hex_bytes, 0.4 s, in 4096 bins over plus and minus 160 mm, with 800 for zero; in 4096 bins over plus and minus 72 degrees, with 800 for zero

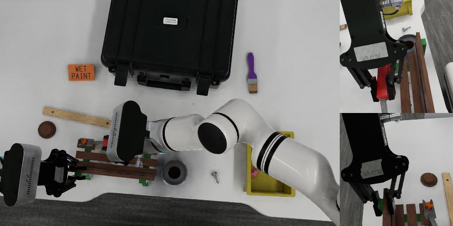R -123 872 145, -63 78 6, 11 1 99, 18. L -184 877 86, 62 78 8, -11 19 -98, 14. Camera 975, 0 97 23, 100 0 0

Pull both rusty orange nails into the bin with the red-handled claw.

80680B7EA800800800FFF800800800800800800FFF
